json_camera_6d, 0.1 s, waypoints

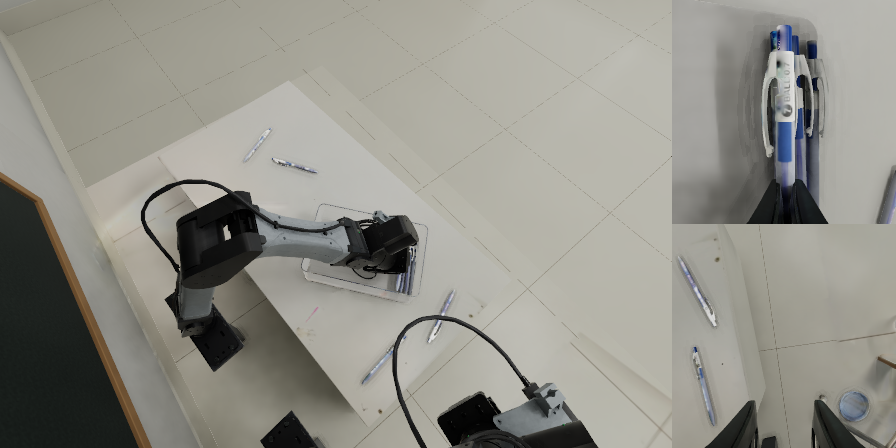R 204 270 460, 40 19 89, 50 77 -39, 28. L 152 94 814, 53 25 81, 84 -3 -54, 7. Camera 809, 0 -44 -90
{"right": {"position": [0.204, 0.270, 0.460], "rotation": [0.766, -0.606, -0.215, 0.500, 0.772, -0.393], "gripper": 0.028}, "left": {"position": [0.152, 0.094, 0.814], "rotation": [0.110, -0.969, 0.223, 0.840, -0.029, -0.543], "gripper": 0.007}}

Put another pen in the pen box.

{"right": {"position": [0.204, 0.270, 0.459], "rotation": [0.759, -0.617, -0.210, 0.511, 0.764, -0.394], "gripper": 0.028}, "left": {"position": [0.148, 0.104, 0.831], "rotation": [0.117, -0.965, 0.235, 0.850, -0.025, -0.526], "gripper": 0.003}}
